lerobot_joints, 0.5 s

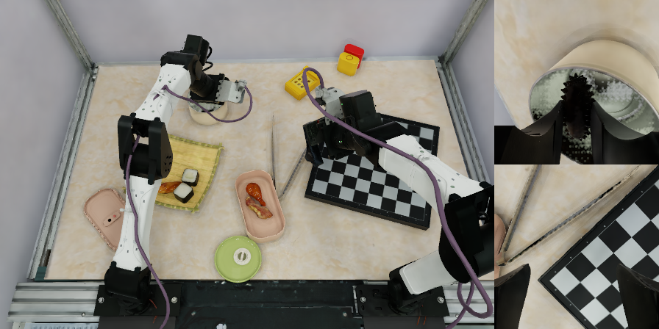R joints 21 86 60 -23 -9 -2, 344 -145 126, 54 39 -75, 47 -88 -11, 86. L joints -13 148 138 -59 16 90, 570 161 55, 28 -36 -89, -90 22 -37, 26. Camera -160 15 960, 48 3 -88, 1 -100 -4
{"right_j1.pos": 21.2, "right_j2.pos": 85.7, "right_j3.pos": 59.9, "right_j4.pos": -23.1, "right_j5.pos": -8.9, "right_j6.pos": -1.8, "right_grip.pos": 100, "left_j1.pos": -13.1, "left_j2.pos": 147.6, "left_j3.pos": 138.4, "left_j4.pos": -58.8, "left_j5.pos": 16.4, "left_j6.pos": 90.3, "left_grip.pos": 30}

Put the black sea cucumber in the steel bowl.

{"right_j1.pos": 21.2, "right_j2.pos": 85.7, "right_j3.pos": 59.9, "right_j4.pos": -23.1, "right_j5.pos": -8.9, "right_j6.pos": -1.8, "right_grip.pos": 100, "left_j1.pos": -13.1, "left_j2.pos": 151.1, "left_j3.pos": 138.9, "left_j4.pos": -56.6, "left_j5.pos": 16.4, "left_j6.pos": 90.2, "left_grip.pos": 0}
